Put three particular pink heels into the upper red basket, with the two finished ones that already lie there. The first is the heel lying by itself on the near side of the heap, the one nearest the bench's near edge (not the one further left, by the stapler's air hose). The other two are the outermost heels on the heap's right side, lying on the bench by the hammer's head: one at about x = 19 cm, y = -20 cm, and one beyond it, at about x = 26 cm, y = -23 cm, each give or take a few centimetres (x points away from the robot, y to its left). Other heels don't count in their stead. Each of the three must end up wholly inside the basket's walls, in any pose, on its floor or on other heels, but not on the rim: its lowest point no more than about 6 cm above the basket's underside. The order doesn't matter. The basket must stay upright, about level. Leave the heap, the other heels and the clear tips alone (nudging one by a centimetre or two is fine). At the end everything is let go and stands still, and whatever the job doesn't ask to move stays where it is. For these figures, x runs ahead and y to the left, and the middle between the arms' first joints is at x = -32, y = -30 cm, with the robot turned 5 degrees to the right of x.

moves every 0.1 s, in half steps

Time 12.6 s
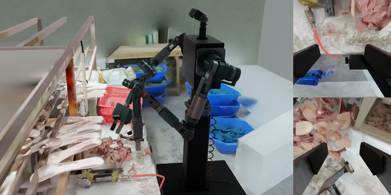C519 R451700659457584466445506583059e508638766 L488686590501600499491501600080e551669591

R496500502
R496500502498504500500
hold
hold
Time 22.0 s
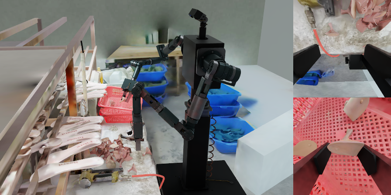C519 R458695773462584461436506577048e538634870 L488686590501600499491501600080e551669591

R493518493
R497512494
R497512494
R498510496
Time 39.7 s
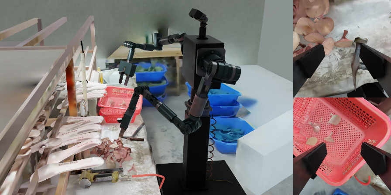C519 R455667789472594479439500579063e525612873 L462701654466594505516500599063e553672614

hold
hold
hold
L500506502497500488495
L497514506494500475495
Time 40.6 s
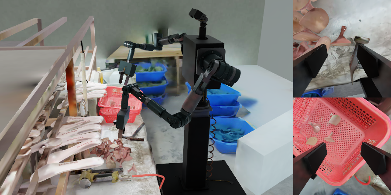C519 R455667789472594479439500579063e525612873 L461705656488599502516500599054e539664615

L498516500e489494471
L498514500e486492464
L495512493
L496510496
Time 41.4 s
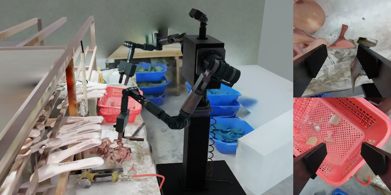C519 R455667789472594479439500579063e525612873 L461710656488599502515500599054e536662607

L498506496
L498506498
L500506500
L500506500e492492481
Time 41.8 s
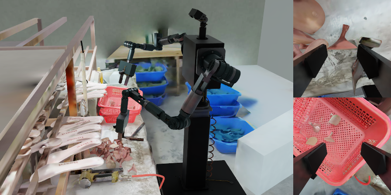C519 R455667789472594479439500579063e525612873 L460711656488599502515500599054e536662607

L498504498e490490479
L498502496
L500504498
L500506500
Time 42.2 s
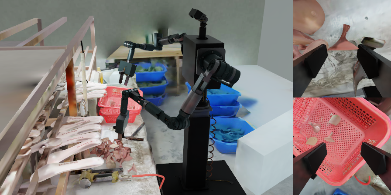C519 R455667789472594479439500579063e525612873 L460711656488599502516500599054e535661604

L500506500
L500504500e493494487
L498504500e491492485
L498504496
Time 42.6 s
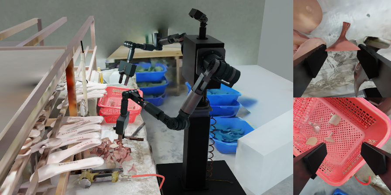C519 R455667789472594479439500579063e525612873 L460713656488599502516500599054e534660602

L498504498
L498504500
L500504500
hold
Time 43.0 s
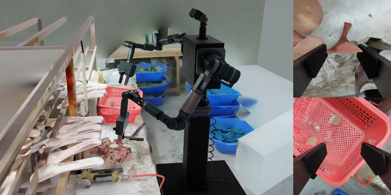C519 R455667789472594479439500579063e525612873 L460714656488599502515500599054e534660602

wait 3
L500500500500500500495
L500500500500500500495
L500500500500500500492
L500498500500500500492
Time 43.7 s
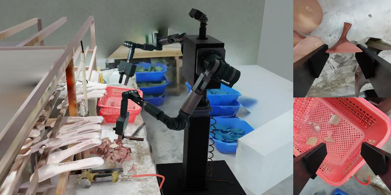C519 R455667789472594479439500579063e525612873 L460714656488599502516500599048e534660602

L500500500500500500492
L500500500500500500495
L500500500500500500495
L502488500500500502506
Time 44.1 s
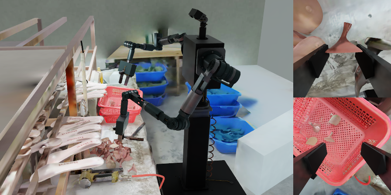C519 R455667789472594479439500579063e525612873 L460713656488599502516500599047e534660602

L504476498500500504500
L504472500
L506474501502500504500
L504474500
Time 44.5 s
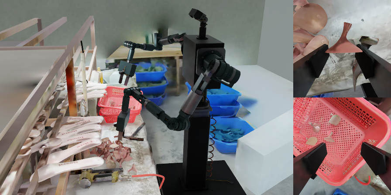C519 R455667789472594479439500579063e525612873 L461708656485599503516500599047e534660601

L506476499501500508500
L508474499503500512500
L512476497503502512500
L510478497501502512500
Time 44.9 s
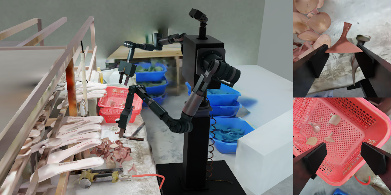C519 R455667789472594479439500579063e525612873 L463702655477597504516500599047e537662598

L510478499501500512500
L510476499503500512500
L510476499503500512500
L510478499503500512500
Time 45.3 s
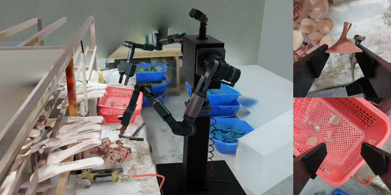C519 R455667789472594479439500579063e525612873 L464697655469595505516500599047e540664595

L506490499501500506500e516512504
Le509508509
hold
hold
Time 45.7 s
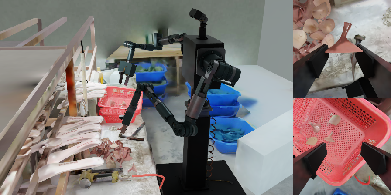C519 R455667789472594479439500579063e525612873 L465696654466594505515500599047e542665595

hold
L494496519502508502500e493496507
L481484570506526505500e480488522
L471466630511546511500e461478542
L466444675516562518500e450468557
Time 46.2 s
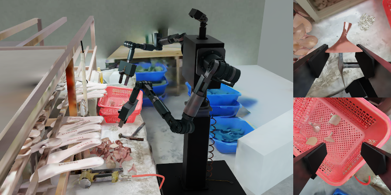C519 R455667789472594479439500579063e525612873 L461692674464591520540496591047e537662601

L472430698516570524500e445458565
L482418699515568528500e445452567
L496418680513560526500e453452564
L502430641512548523500e465458551
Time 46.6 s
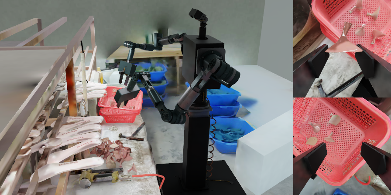C519 R455667789472594479439500579063e525612873 L458676714464580548578498562047e527654613

L503454585507528515500e479474530
L503480532501510506500e490488515
L499496506
hold
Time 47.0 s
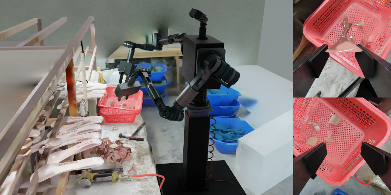C519 R455667789472594479439500579063e525612873 L459672722465577553584501555047e525651617

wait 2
L500506516500506500500e497496506
L498526554502520502500e494488521
L497548590505534507500e488480535
L495556610507540511500e487472547
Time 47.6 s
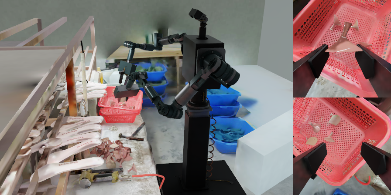C519 R455667789472594479439500579063e525612873 L458677732471575559591503542047e524649621

L489554603509536513500e487468549
L486544579509526513500e490472541
L489528545505514511500e495482528
L494510516502504504500e499492512
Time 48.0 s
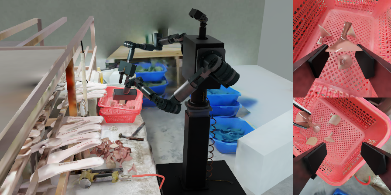C519 R455667789472594479439500579063e525612873 L455687749477570568597509524047e522644629

hold
hold
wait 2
L500512504
L499524506
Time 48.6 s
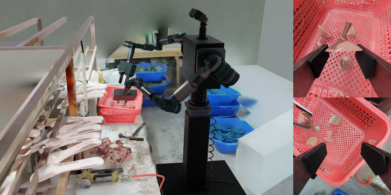C519 R455667789472594479439500579063e525612873 L455688749476569568597510523047e522644630

L499526506
L500528504e511508515
L500528504e507502513
L501528506
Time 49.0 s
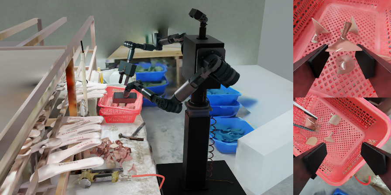C519 R455667789472594479439500579064e525612873 L455694751476569568597510524047e523644632

L500522504
L500518504
L500512502
L500506500
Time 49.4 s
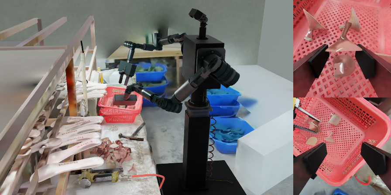C519 R455667789472594479439500579064e525612873 L455697751477569568597510523047e523644632

L500502500498502500517
L500500500498502500517e494492501
L498498500500500500506
hold
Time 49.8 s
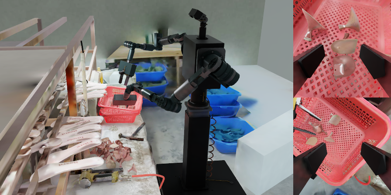C519 R455667789472594479439500579064e525612873 L455697751477570568597510523064e522643632

hold
hold
L501490494
L503482486
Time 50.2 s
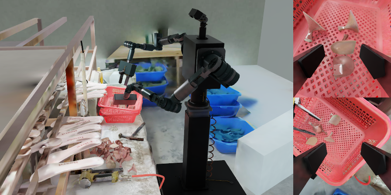C519 R455667789472594479439500579064e525612873 L456695751478569569597509522064e522643632

L506478484e515524491
L506478484e519526496
L505484492
L503482490
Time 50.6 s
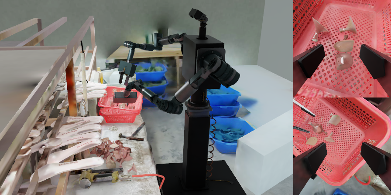C519 R455667789472594479439500579064e525612873 L456692748477570568597510522064e524646630

L505480486
L506478484e509512493
L504476484e509514493
L503484492
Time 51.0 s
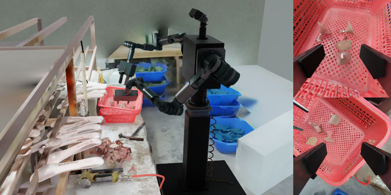C519 R455667789472594479439500579064e525612873 L457686746477569568597510522064e525648628

L500494498
hold
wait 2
L503488492e501502494
L509458473e500508478
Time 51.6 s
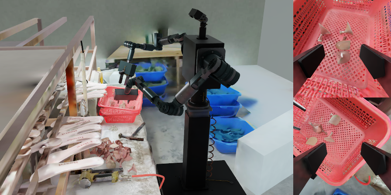C519 R455667789472594479439500579064e525612873 L458684744478570568597510522064e525649626

L517426450e500512462
L521412434e501514454
L519420434e503512456
L513446453e503508470
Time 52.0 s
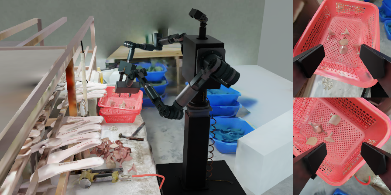C519 R455667789472594479439500579064e525612873 L462668731477569568597510522064e525651619

L504478480e501504486
L500496496
hold
hold
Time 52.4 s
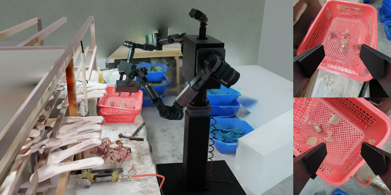C519 R455667789472594479439500579064e525612873 L462666730477569568597510522064e525651617

hold
hold
hold
hold
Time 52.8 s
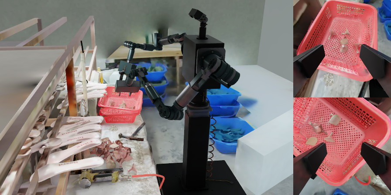C519 R455667789472594479439500579064e525612873 L462666730477569568597510522064e525651617

hold
hold
hold
hold
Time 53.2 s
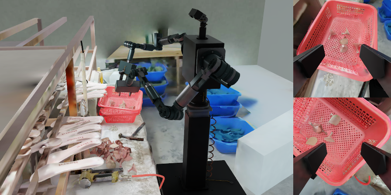C519 R455667789472594479439500579064e525612873 L462666730477569568597510522064e525651617

hold
hold
hold
hold
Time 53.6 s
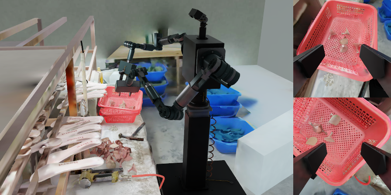C519 R455667789472594479439500579064e525612873 L462666730477569568597510522064e525651617

done
